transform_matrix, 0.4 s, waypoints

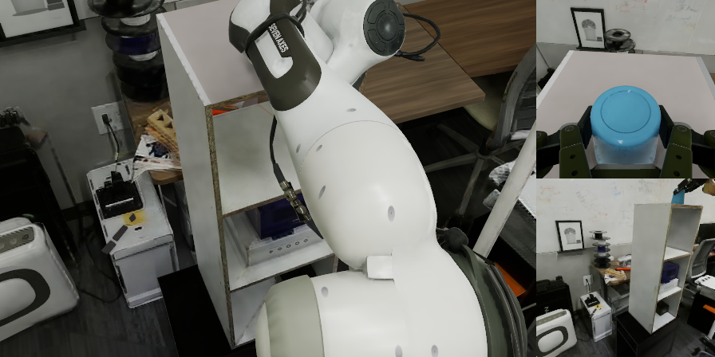R 674 -141 358, 86 14 -50, 15 -99 0, 63. Camera -146 148 942, 62 -22 -75, -33 -94 0
matrix: 0.494 0.155 0.856 0.674 0.075 -0.988 0.135 -0.141 0.866 -0.002 -0.500 0.358; gripper: 0.063

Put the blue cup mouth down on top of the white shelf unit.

matrix: 0.498 0.156 0.853 0.672 0.075 -0.988 0.137 -0.140 0.864 -0.004 -0.504 0.357; gripper: 0.030
